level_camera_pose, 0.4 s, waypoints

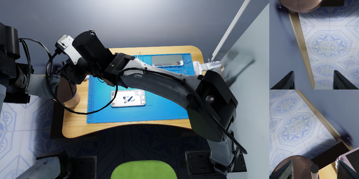R -227 562 306, -84 50 22, 38 25 89, 53. L -322 515 211, -34 92 20, -4 20 -98, 47. Camera 1003, 1 93 38, 100 -1 0
R443640326416550522538525589053 L419629303466592520496520402047

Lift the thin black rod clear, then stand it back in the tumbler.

R447644328419553523541523588060 L419629303466592520496520402048
